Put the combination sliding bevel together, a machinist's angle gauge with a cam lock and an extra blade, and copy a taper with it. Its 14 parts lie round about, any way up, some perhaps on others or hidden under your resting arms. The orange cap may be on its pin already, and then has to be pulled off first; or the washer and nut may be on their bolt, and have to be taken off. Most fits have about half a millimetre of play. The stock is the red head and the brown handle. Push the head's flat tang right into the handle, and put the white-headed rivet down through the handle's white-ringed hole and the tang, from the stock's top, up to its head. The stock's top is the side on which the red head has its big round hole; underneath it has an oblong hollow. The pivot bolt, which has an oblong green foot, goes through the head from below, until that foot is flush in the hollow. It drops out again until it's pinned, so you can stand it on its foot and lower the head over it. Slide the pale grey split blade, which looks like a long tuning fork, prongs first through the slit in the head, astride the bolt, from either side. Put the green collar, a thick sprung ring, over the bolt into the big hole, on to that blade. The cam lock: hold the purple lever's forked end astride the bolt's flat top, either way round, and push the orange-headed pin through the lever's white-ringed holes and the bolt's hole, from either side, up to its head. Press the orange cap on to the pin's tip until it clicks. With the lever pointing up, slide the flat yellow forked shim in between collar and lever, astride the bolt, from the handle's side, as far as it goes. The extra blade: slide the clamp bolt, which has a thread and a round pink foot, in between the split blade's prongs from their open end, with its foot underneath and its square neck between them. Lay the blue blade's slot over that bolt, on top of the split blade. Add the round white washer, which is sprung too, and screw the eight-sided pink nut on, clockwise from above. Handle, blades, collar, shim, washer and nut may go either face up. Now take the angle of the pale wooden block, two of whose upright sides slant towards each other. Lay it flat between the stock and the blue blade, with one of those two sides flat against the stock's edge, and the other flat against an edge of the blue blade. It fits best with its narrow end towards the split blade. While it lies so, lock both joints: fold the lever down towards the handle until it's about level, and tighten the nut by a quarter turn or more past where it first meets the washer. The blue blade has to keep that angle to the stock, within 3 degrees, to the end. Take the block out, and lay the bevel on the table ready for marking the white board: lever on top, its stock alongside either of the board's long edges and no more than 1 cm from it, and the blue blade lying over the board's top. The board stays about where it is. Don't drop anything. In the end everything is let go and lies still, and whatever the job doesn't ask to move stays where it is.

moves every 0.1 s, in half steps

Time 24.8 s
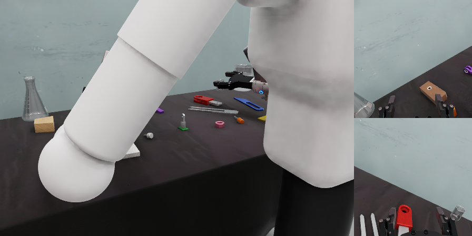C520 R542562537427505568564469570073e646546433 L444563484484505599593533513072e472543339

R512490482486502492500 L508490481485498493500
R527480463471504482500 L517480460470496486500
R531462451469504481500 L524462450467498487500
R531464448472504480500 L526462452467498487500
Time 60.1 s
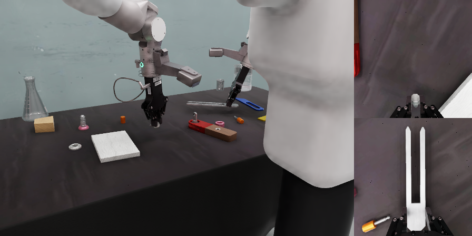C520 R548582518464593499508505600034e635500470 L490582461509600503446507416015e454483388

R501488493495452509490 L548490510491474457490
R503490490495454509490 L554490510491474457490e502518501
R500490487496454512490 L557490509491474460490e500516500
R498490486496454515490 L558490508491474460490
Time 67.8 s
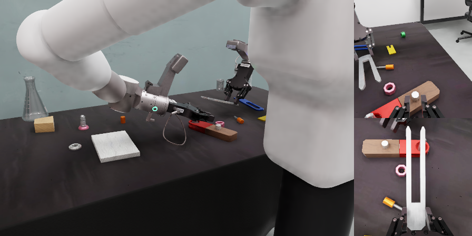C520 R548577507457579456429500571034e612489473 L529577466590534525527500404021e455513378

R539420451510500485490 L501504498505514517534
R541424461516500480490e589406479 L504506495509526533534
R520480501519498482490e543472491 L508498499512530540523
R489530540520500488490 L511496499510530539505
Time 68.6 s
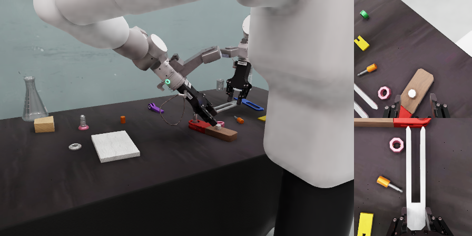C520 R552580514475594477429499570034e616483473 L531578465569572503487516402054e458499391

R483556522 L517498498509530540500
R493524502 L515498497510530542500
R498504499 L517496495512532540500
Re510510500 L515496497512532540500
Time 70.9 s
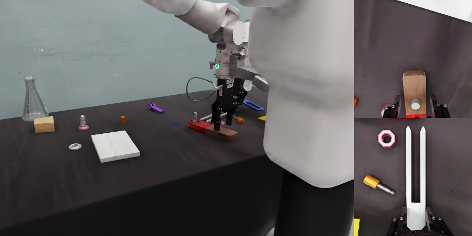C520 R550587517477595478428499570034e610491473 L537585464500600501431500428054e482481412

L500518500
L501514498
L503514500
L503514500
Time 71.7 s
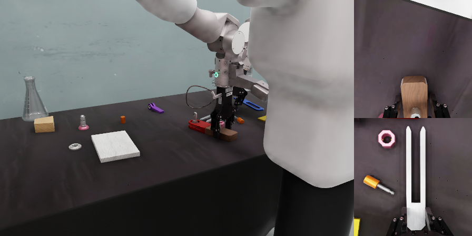C520 R550587517477595478428499570034e610491473 L536590464500600500431500428054e483484413

hold
L503500500498500499460
L503500500498500499460
L503500500500500500460
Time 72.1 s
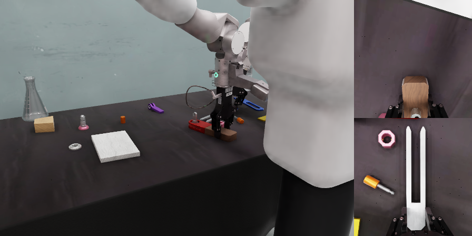C520 R550587517477595478428499570034e610491473 L536591464500600500431500428042e483484413

L501500498500500500460
L501500498500500500460
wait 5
R498502493
R494502488500502500490
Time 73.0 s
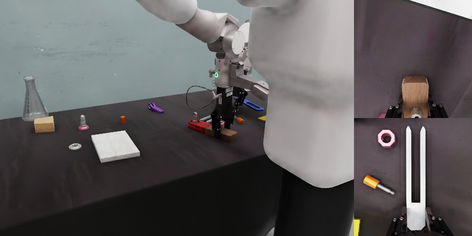C520 R549588516477595478429499571034e611491473 L536591464500600500431500428042e483484413

R494502485
R492498488
R490498490
R490498490
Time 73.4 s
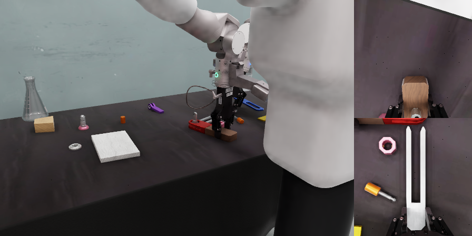C520 R548588514476595478429499571034e612490473 L536591464500600500431500428042e483484413

R494498495
hold
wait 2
R497498498
R492498497
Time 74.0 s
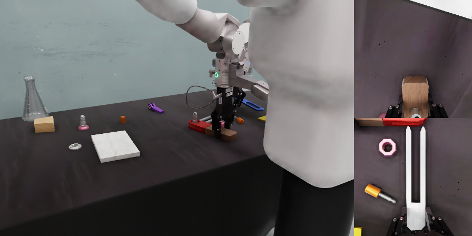C520 R547588514477595478429499571034e612490473 L537591464500600500431500428042e483484413

R491500493
R487500490
R489500488
R489500488
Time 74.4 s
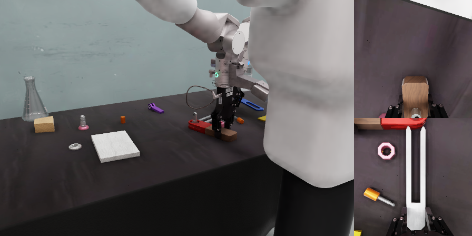C520 R546587513477595478430499571034e611489473 L537591464500600500431500428042e483484413

R487500484
R489500488
R489500488
R487500487
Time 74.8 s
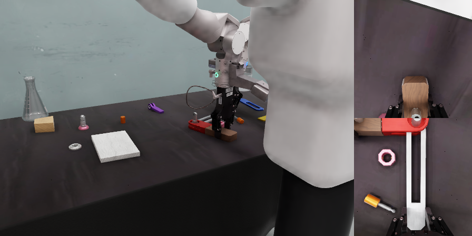C520 R544588511477595478429499571034e611488473 L537591464500600500431500428042e483484413

R489500488
R489498488
R489498488
R489498488
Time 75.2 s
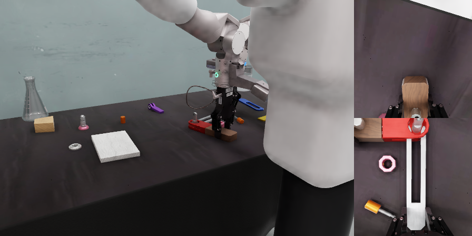C520 R542588509477595478429499571034e611488473 L537591464500600500431500428042e483484413

R487500490
R486500489
R489498488
R487498487
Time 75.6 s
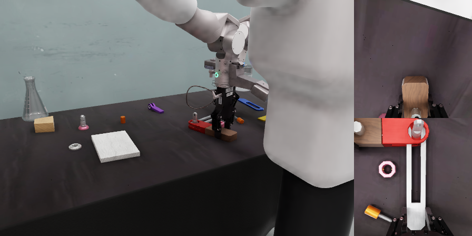C520 R540588507477595478429499571034e610488473 L537591464500600500431500428042e483484413

R487498487e500506500
R487498487e500508500
R487500487
R487502487
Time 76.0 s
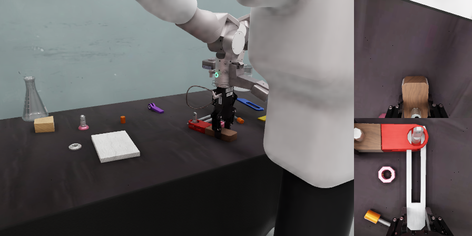C520 R539587506477595478429499571034e611488473 L537591464500600500431500428042e483484413

R487500487
R487500484
R487500484
R487498487
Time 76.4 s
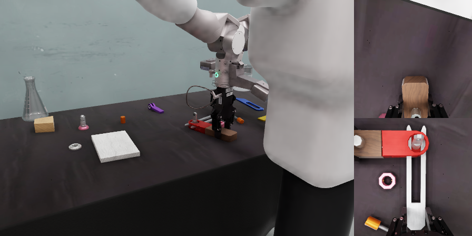C520 R537588503477595478429499571034e610488473 L537591464500600500431500428042e483484413

R487498487
R487498487
R487498487
R487498487
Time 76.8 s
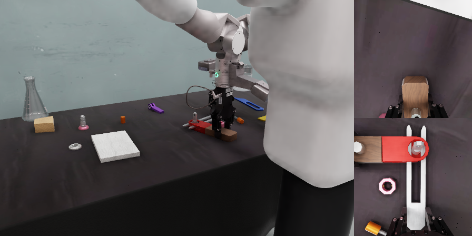C520 R535588502477595478429499571034e610488473 L537591464500600500431500428042e483484413

R486498486
R486498489
R486498489
R487498487
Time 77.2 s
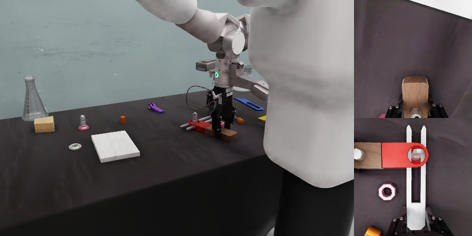C520 R533588500477595478429499571034e609487473 L537591464500600500431500428042e483484413

R487498487
R487498487
R487498487
R487498487
